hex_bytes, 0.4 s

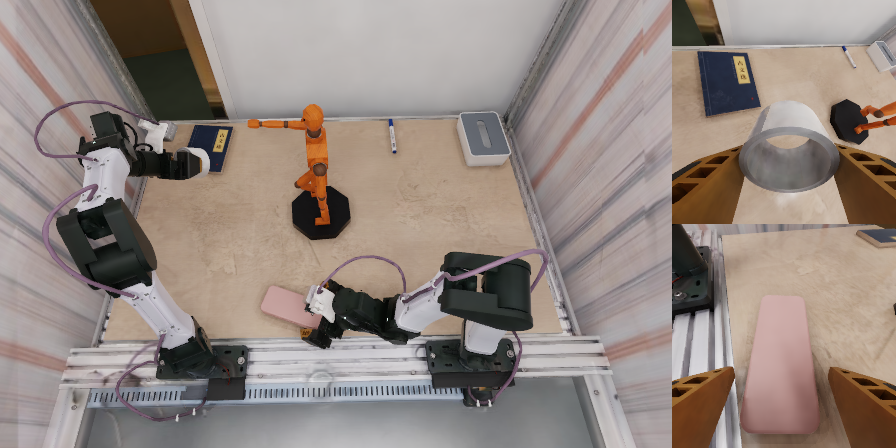R -57 903 276, -76 58 28, 32 -3 95, 93. L -371 757 603, 48 69 54, 88 -35 -33, 76. Camera 939, 0 87 50, 100 0 0

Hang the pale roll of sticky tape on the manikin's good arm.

7FD7F57FE7F87EC80B01292495A7DB6649D699E41D
